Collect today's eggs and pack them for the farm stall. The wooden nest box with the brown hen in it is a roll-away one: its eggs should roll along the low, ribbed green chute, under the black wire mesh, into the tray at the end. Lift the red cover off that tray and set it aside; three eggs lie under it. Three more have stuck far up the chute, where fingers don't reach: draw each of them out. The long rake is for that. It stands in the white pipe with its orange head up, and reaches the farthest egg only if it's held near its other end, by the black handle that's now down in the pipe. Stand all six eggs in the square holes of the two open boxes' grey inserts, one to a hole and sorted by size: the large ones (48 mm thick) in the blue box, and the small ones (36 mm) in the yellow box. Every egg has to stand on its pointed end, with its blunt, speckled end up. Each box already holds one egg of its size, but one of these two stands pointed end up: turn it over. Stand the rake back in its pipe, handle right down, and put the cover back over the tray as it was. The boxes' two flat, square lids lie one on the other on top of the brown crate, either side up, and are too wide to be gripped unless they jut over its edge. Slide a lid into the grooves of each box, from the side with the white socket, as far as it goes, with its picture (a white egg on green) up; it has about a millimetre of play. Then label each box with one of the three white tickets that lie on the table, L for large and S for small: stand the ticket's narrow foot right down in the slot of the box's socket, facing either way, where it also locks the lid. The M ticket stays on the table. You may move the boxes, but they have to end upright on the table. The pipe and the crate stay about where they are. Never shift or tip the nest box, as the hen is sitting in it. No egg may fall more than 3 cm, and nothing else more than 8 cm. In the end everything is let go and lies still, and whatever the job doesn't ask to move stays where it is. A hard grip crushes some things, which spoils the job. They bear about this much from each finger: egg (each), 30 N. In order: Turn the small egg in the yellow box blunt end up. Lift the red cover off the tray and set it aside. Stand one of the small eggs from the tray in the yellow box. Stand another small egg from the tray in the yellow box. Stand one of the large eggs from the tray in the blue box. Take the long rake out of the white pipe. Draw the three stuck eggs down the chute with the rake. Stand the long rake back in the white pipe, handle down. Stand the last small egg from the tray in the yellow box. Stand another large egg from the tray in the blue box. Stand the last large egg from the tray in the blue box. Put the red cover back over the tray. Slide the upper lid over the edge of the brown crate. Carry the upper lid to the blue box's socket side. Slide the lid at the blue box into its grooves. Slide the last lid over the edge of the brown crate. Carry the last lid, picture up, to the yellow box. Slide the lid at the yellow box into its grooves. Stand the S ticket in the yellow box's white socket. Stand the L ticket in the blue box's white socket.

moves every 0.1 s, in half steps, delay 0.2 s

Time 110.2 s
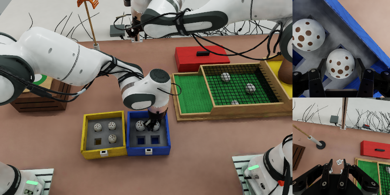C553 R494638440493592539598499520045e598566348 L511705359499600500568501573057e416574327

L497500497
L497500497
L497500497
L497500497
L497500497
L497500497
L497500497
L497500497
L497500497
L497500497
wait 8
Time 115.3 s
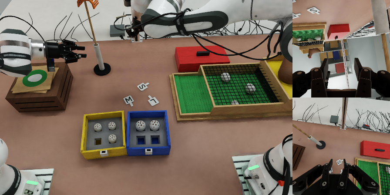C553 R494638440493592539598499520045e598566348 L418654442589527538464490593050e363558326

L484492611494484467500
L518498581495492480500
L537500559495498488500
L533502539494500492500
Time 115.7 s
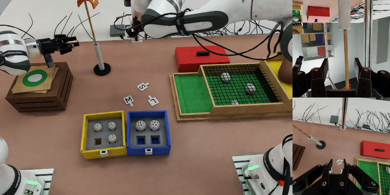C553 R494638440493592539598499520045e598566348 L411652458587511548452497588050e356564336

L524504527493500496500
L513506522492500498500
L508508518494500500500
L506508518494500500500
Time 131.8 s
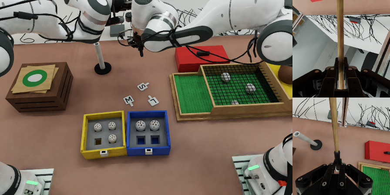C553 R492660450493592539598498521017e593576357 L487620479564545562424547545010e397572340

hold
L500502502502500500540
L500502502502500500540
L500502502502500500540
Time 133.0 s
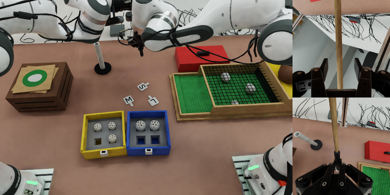C553 R492660450493592538598499521017e594576357 L486620480564545562424546545050e396572340

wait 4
L492492492
L484484483
L459468459
L434452436
R499502496498506501490 L397444412
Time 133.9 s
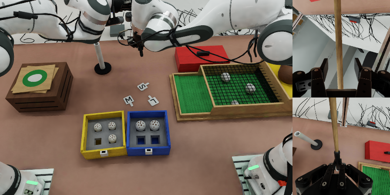C553 R492660450493592538598498521017e594576357 L486619480564544563424546545050e395571339

R497502489495512505490 L368440394
R490504475487528511490 L341450387495502505500
R484504465481542516490 L323462386495504505500
R477504455476554521490 L311472390495504505500
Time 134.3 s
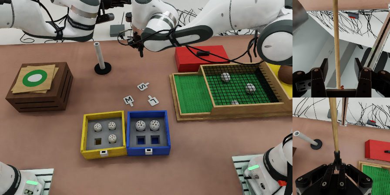C553 R492661447493594535599502515017e593575356 L468609471564542564424547545050e386561328

R471502451471560524490 L308478395495504505500
R467502450470566527490 L308480397495502503500
R465502450468568527490 L311480400
R465504450468568527490 L325480403
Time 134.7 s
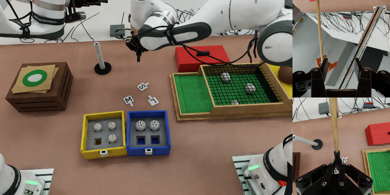C553 R489662439491597524599512488017e593575356 L444605463564544563424546546050e379552313

R466504448466568526490 L340480407
R468506446466568526490 L378486419
R469508445466566526490 L410492432
R471508443466566528490 L450500446496502501500
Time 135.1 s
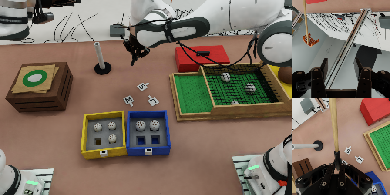C553 R485663431484598511586519453017e593575355 L419601454564543564423546545050e374549300

R471508443468568529490 L476504459495504503500
R475506444468568529490 L488506466495504503500
R478506443468568529490 L491506471495504503500
R478504441468568529490 L489506472495502503500
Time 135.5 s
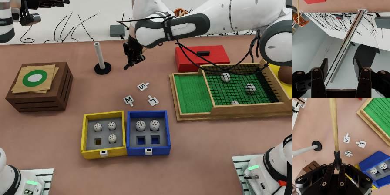C553 R479665421471596500559518421017e594573354 L414600451564543564424546545050e373548295

R480504439466568526490 L489506472495502503500
R482510442469566525490 L488502474
R483514446469562525490 L491498479
R489534456476550521490 L495496486
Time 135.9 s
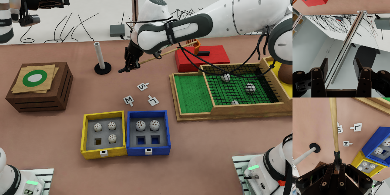C553 R474667412457590496527509404017e596570351 L413601449564545562424545546050e373548293

R496552468481540516490 L500498494
R503570482487526509490
R502580492492516506490 L501502504
R496570499495510505490 L502502507
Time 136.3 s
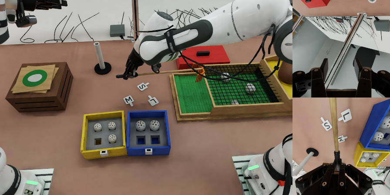C553 R475674407451587497510502400017e596569351 L413600447564545562424546545050e373548291

R488558505497506505490 L502502507
R484534506496504507490 L502502507
R482516508498504508490 L502502507
R480502507499502506490 L502502507
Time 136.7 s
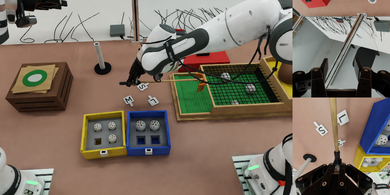C553 R477684406451587497507500400017e596571352 L413600447564545562424546545050e373548291

R480498505499502506490 L502502507
R480496505499500506490 L502502507
R480496505499500506490 L502502507
R480498505499500506490 L502502507
R482500506 L502500507
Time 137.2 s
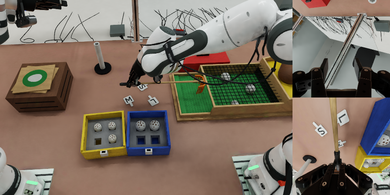C553 R476684406450587497506500400017e595572353 L413601447564545562424546545050e373548291

R486502505 L500500506
R491504504 L500498506
R495502503 L500496506
L501496504
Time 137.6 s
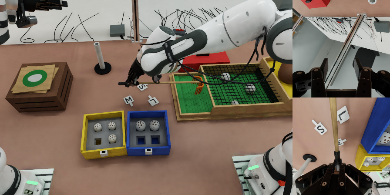C553 R474684407449586497505500400017e595573354 L413601447564545562424546545050e373548291

L499498504
hold
R503498497
R502498499
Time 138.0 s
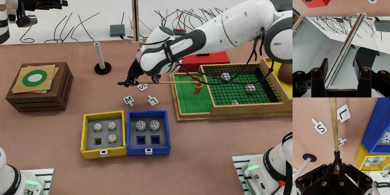C553 R474684407449586497506500400017e595573355 L413601447564545562424546545050e373548292

R504500499
R504500499
R504500499
R504500499
R504500499
R502504499
R502510499
R500524498
R499538498
R499550498
R496558499
R496554499
R496548499
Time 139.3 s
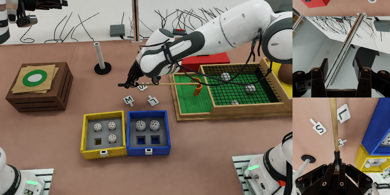C553 R474689407449586496506499400017e594575357 L413601448564545562424546545050e373548292

R496538501
R496530501
R496522501
R495516503
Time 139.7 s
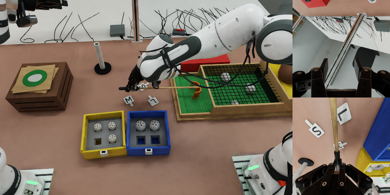C553 R474694407449586496506499400017e593578359 L413601448564545562424546545050e373548292

R495512503
R495512503
R495512503
R495512503
R496510501
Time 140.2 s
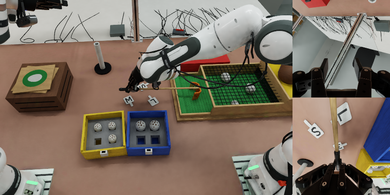C553 R474695407449586496506499400017e592578359 L413601448564545562424546545050e373548292

R496508501
R495504503
R495500503
R497498503
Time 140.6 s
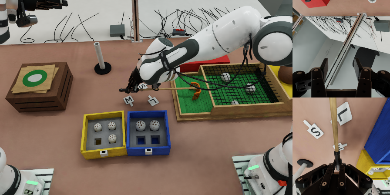C553 R474697407449586497506500400017e592579359 L413601448564545562424546545050e373548292

R498498501
hold
hold
hold
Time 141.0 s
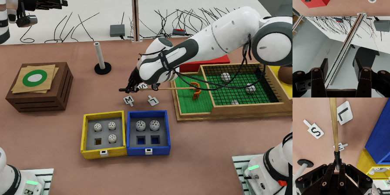C553 R474697407449586497506500400017e591579359 L413601448564545562424546545050e373548292

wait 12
R504498499
R509498498
R519500499
R529500499
R543500501
R556500500
R566500498
R575496499
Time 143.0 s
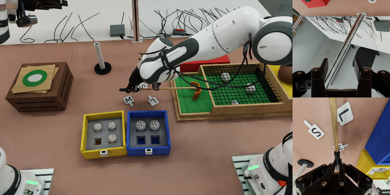C553 R476697408448585496506499400017e593579360 L413601448564545562424546545050e373548292

R588492496
R600490495
R613488494503504495490
R624486493503504495490
